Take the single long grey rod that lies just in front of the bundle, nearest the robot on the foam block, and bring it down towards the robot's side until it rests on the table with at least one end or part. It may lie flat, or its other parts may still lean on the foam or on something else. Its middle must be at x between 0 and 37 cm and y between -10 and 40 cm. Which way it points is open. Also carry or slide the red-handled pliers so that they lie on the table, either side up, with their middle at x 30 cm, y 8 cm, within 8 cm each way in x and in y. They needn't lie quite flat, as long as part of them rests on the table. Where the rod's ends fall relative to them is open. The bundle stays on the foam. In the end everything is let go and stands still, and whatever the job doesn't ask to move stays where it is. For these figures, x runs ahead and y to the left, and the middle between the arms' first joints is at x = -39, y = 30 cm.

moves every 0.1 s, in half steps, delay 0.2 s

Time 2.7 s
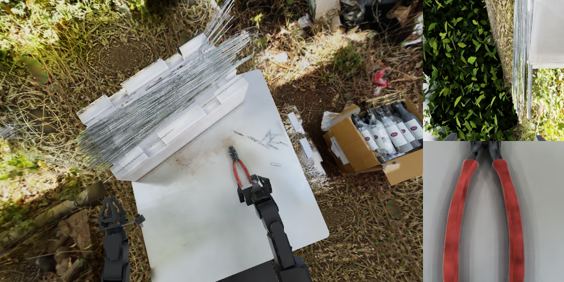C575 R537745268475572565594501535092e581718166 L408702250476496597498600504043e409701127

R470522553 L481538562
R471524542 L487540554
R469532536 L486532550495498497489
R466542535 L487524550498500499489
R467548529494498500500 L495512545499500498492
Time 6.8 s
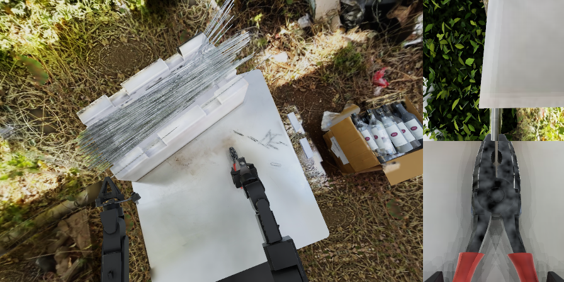C575 R528752285476574563593500536057e572714183 L400709269476496597497600504003e413698146

R502492508
R502492506
R501496504
hold
hold
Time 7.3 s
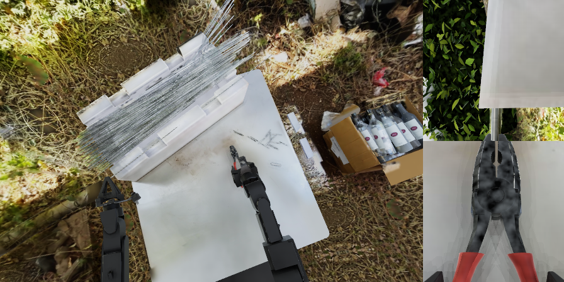C575 R528750286476573564593500536057e572713184 L400709269476496597497600504003e413698146

hold
R490502509 L503498497
R478502519 L505494494
R459504537 L507484490
R440510545 L513474486
R438516529 L510472485
R430522523494496500490 L506464484
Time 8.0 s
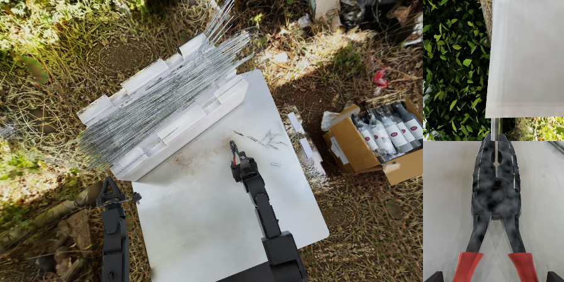C575 R527748293477571566594499534057e570711189 L402708268476498597498600502003e413698145

R438528522493496498490 L506460484
R441524526493496498490 L508458483
R445522520 L507462488
R453528512495496497490 L505472490
R461536501493496496490 L502480491
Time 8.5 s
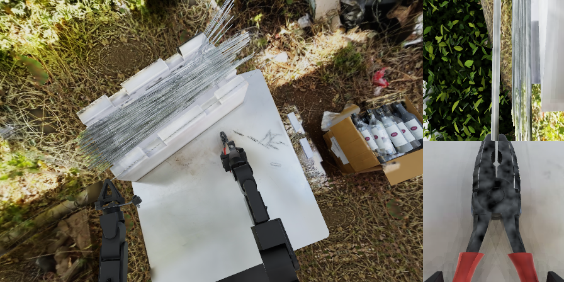C575 R516748303476571566594500534057e561703201 L405701266477498597497600502003e411698142

R469530493495496497490 L497488490
R476528488495496497490 L496494493
R480528487 L496498493
R478528490 L496498495
R476524490 L496498495
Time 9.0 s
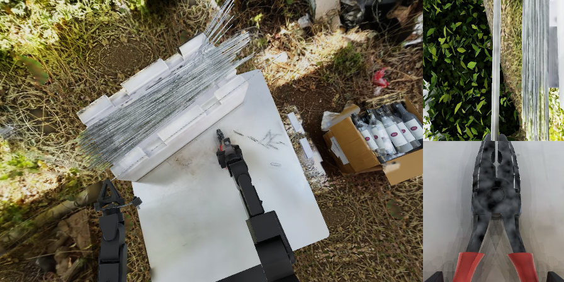C575 R513752306476572565594501534057e557699206 L406698265477497597497600502003e410697141

R476520488 L496496495
R478518488 L496498495
R478522488 L495498497
R478518488
R478512488
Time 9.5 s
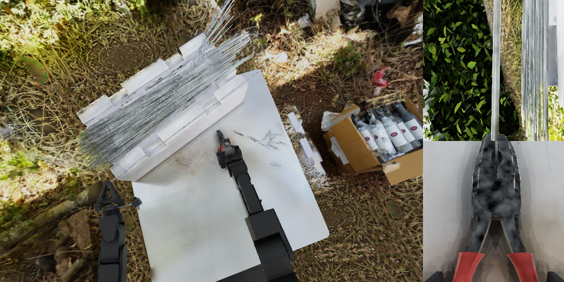C575 R513755306476572565594501533057e556697208 L406698264477497597497600503003e410698140

R477510486
R477510486
R478510488
R482510489
R491508492
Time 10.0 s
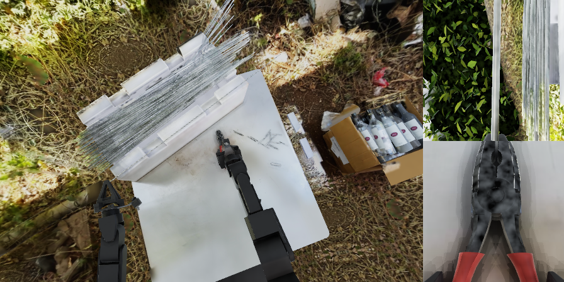C575 R512756306476572565594500534057e556697208 L405698264477496597497600503003e410698140

R498508494
R501508496
R501508496
R501506496
R501506496
R501506496
R501506496
R501506496
R499504498
hold
R499504496
R501504496
hold
R500500500500500500531
R500500500500500500531
R500500500500500500529
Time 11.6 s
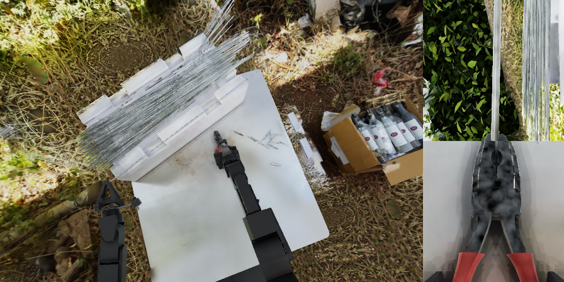C575 R510756305476572565594500535057e555697208 L405698264477496597497600503003e410698140

R500500500500500500510
hold
hold
hold
hold
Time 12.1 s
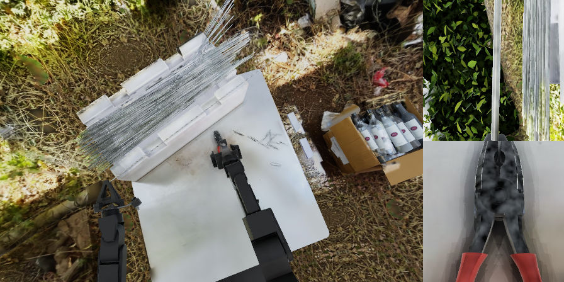C575 R509756305475572565594500535086e555697208 L405698264477496597497600503003e410698140

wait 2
R505488494
R507476490
R514454477 L504502491497502497497
R519434472507502504500 L505502482494504495497
R516428485514502504500 L506498479496504499497
R525432480514504506500 L509500468492508494497
R536438467512504505500 L517504458486512489497
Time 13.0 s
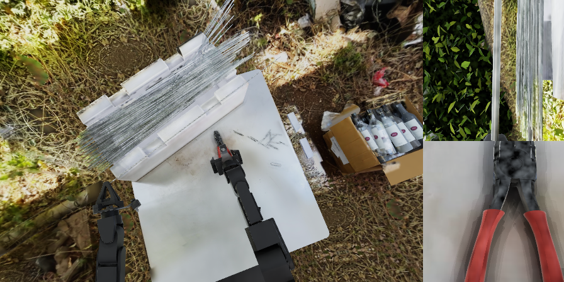C575 R510752297475574562593500537086e558705199 L405699263478500597499600500003e409697138

R543442456514504506500 L515498445487512491497
R548448450514504504500 L513502450487514491497
R549444452514504506500 L514508456487516491497
R547438453514504506500 L510514457485514492497
R540454472512506505500 L506512469490508495497
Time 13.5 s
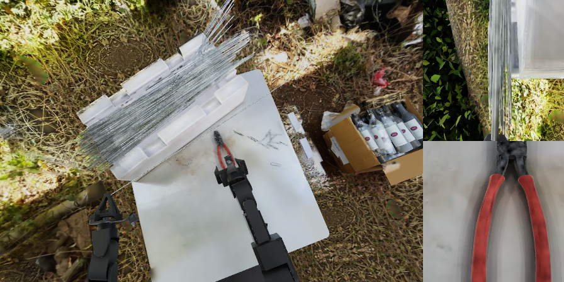C575 R514742285473570567593500537086e564714185 L407701253487514598508599487003e404696129

R537456470512506505500 L498522480488508495497
R540454459511504503500 L496540487483512492497
R546448445514504504500 L485552484479512494497
R542464465509504504500 L481542487484506496497
R540460467509504504500 L481544493485506498497
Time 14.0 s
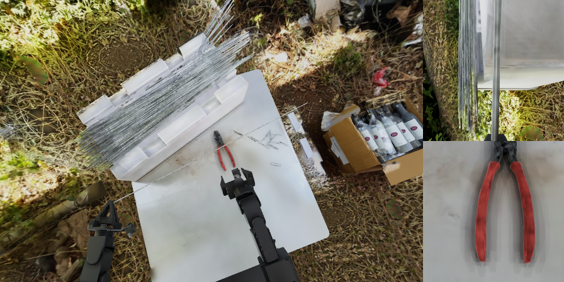C575 R519734273472564571593500537086e570719172 L407707246499526596513596474003e400693124

R541452461511504503500 L486550496484512494497
R547446447514504504500 L477562494479512494497
R541466461509504502500 L474546495484506496497
R540460465509504502500 L474546495482506497497
R540452459511504503500 L480554495479512494497
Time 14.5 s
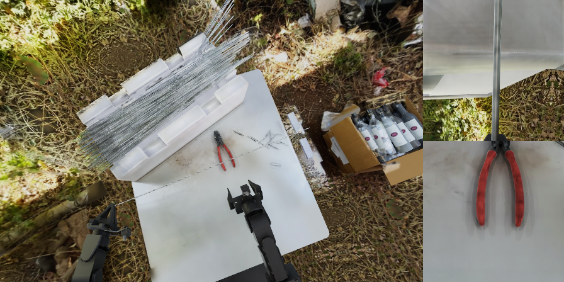C575 R525728261471560575593501536086e576721159 L403719244509539591515590460003e397690124

R546450449514504504500 L474562495477510494497
R540466457509502502500 L464570490476510495497
R532468474509502502500 L466576489473512493497
R525468486509504502500 L464568492476508497497
R521476494504504501500 L471568492480506497497
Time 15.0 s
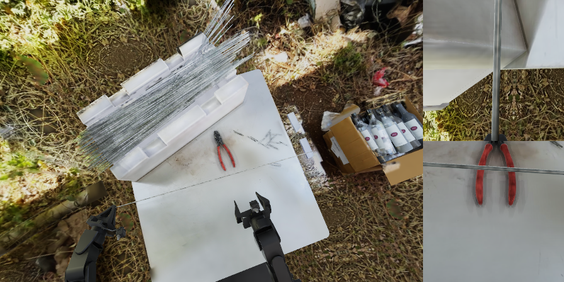C575 R531722250470556577593501536086e581721148 L400732242523552582516581444003e395686129

R518486499 L485568492482508497497
R516488506 L497556497487506498497
R516488506 L502544499493504498497
R516488506 L503538497
R516488506 L505538496
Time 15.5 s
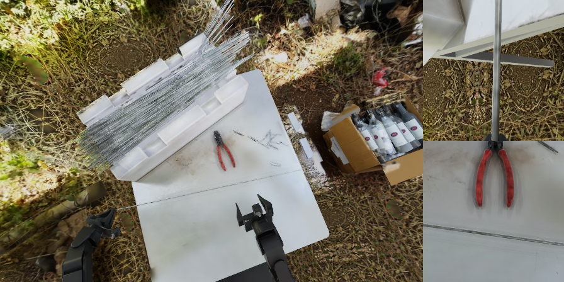C575 R531720248470555578593501535086e582721146 L394746239530562573515572433003e395683136

R512490505 L511536495
R507494502 L513532496
R502496501 L513530494
L513530494
L514530492
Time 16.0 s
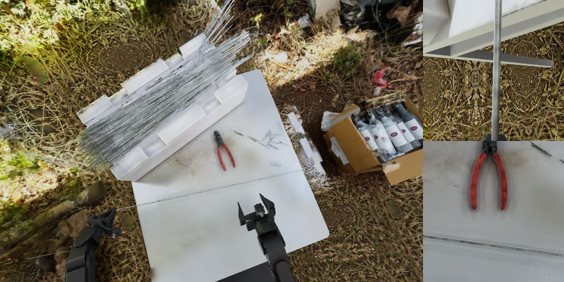C575 R533719249471554579594500534086e582721146 L393751239529561573515573433003e397684138

L514532492494502502497
L516532491
L515528494
L515522494
L515518494
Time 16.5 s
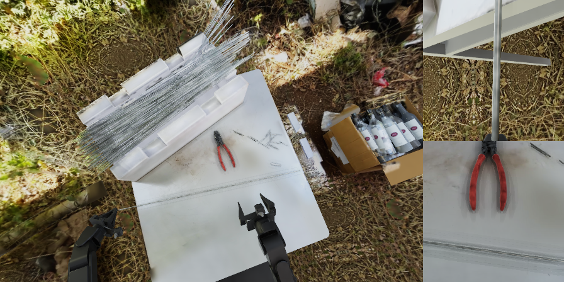C575 R533719249471553579594500534086e582721146 L393754238529562573515573433003e398685139

L513516494
L513514494
L513514494
L513512496
L510508499
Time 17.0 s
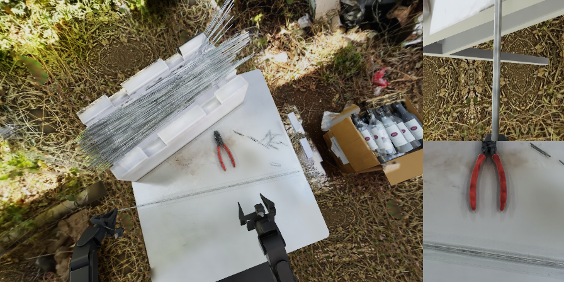C575 R533719249471553579594500534086e582721146 L393755238529563573514572432003e398685139

L504502501
hold
hold
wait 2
L498500501500500500532
L498500501500500500532
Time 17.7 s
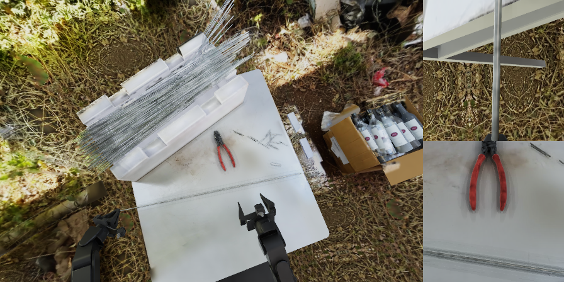C575 R533719249471553579594500534086e582721146 L395757238530563572514572432003e399686139

L498500499500500500525
L498498501500500500506
hold
hold
hold
